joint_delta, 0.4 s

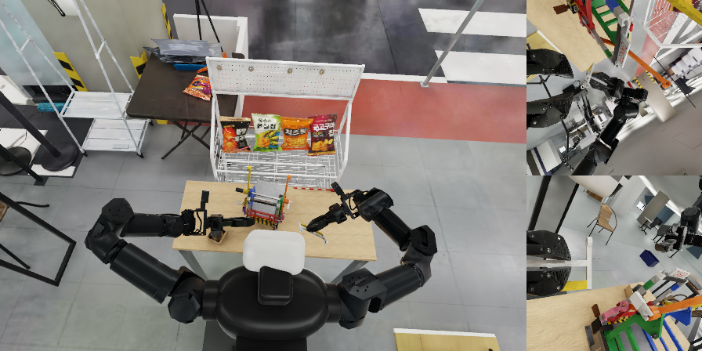R joints -67 -64 83 -89 -60 30 79, 344 -180 199, -36 84 -39, 74 1 -67, 9. L joints 54 121 13 -124 123 -7 -45, 333 68 288, 11 -98 -17, -52 -21 83, 25. Camera -125 42 1408, 52 -1 -85, 2 -100 3

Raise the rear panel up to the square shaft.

R495539479482393582458491 L569546587480591508519499
